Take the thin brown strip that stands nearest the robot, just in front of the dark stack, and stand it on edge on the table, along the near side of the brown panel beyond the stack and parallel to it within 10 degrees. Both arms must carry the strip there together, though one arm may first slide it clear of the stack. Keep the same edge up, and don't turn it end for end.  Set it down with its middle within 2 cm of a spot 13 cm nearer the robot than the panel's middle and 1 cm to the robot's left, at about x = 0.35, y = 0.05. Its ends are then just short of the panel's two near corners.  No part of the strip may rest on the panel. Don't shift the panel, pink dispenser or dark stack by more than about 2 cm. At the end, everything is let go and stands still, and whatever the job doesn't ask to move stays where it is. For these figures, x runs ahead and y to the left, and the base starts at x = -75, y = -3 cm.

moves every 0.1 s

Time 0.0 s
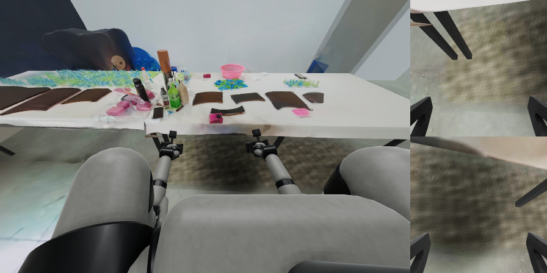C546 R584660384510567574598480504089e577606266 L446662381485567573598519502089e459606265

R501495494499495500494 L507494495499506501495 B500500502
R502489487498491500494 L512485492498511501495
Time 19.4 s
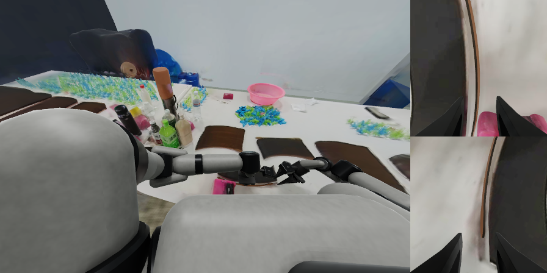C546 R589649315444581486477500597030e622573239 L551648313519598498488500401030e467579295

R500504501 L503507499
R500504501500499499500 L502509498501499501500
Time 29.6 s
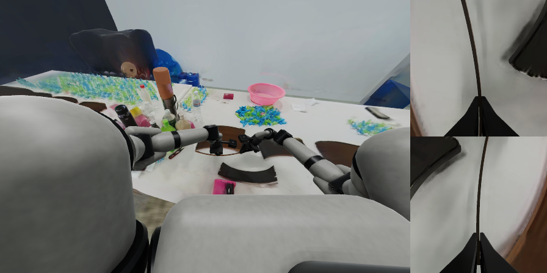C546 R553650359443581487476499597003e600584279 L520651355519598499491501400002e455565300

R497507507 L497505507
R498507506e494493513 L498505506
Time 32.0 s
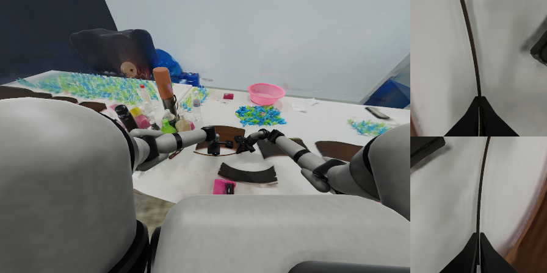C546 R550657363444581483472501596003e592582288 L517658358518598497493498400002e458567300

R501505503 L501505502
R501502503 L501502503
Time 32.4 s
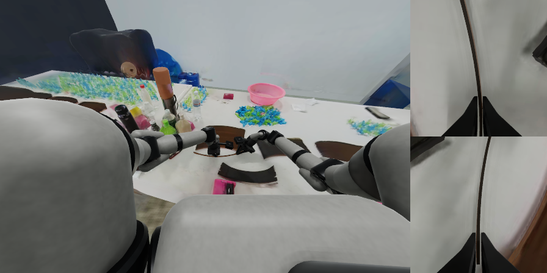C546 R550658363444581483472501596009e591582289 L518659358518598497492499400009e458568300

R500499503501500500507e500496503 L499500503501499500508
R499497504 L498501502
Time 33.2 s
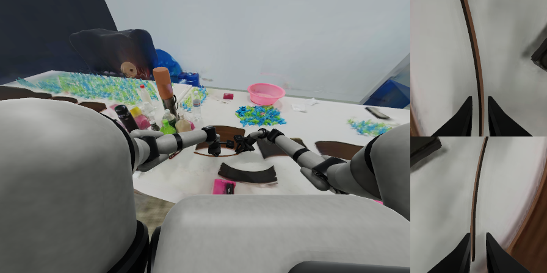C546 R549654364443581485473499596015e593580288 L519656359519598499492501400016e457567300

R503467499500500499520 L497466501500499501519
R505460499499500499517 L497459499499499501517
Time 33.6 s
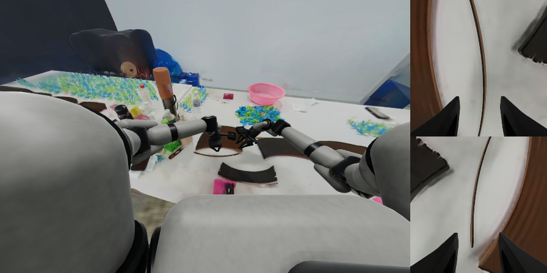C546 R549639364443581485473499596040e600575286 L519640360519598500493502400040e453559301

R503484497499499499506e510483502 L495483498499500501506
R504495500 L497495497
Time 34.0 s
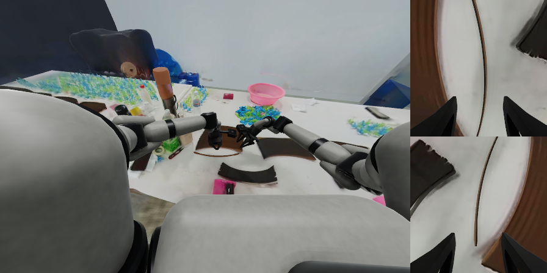C546 R549636364444581484472500596043e602571287 L518637360519598501493502400043e452557301

R502501500 L498502496
R502501500 L498502496
L499501497
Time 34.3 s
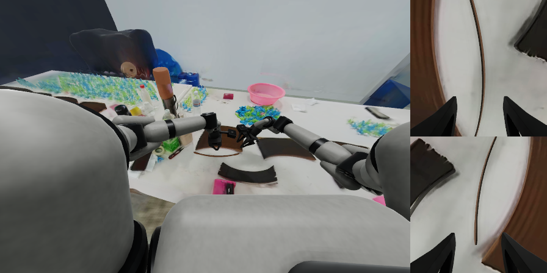C546 R550637364444581484472500596043e602571287 L518637360519598500493501400043e452557301

hold
hold
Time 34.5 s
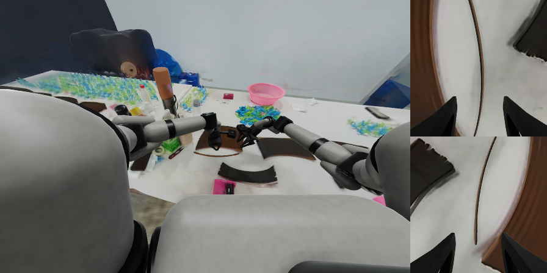C546 R550637364444581484472500596043e602571287 L518638359519598500493501400043e452557301

hold
hold
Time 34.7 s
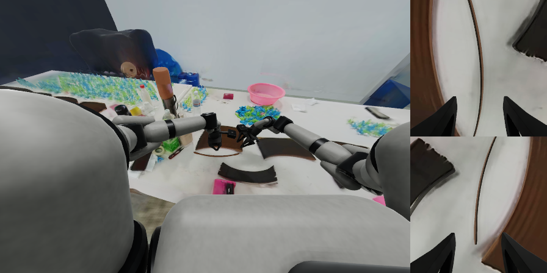C546 R550637364444581484472500596043e602571287 L518638359519598499493501400043e452557301

hold
hold
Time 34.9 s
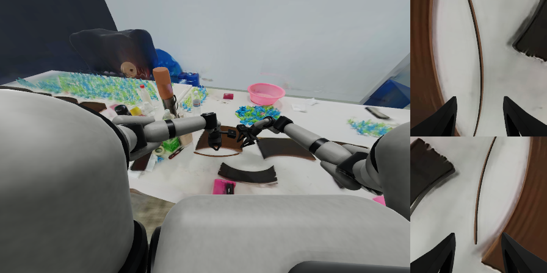C546 R550637364444581484472500596043e602571287 L518638359519598499493501400043e452557301

hold
hold
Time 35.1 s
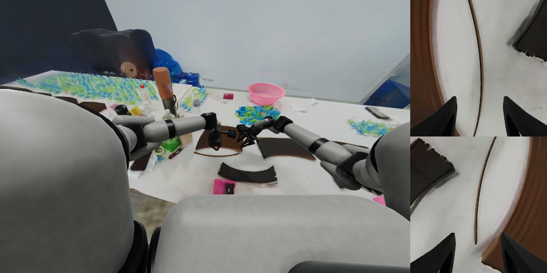C546 R550637364444581484472500596043e602571287 L518637359519598499493501400043e452557301

hold
hold
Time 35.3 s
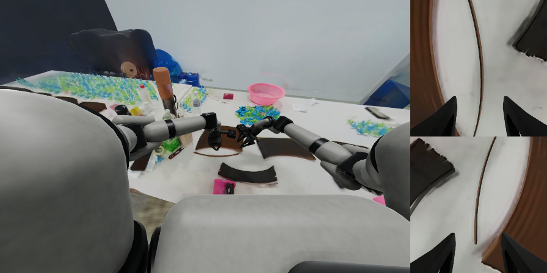C546 R550637364444581484472500596043e602571287 L518637359519598499493501400043e452557301

hold
hold
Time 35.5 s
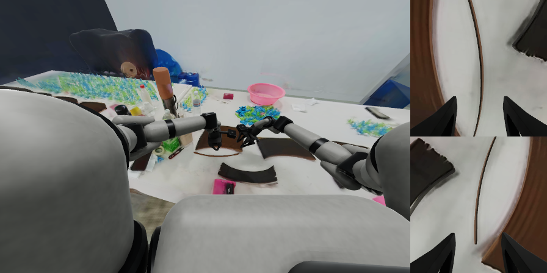C546 R550637364444581484472500596043e602571287 L518637359519598499493501400043e452557301

done
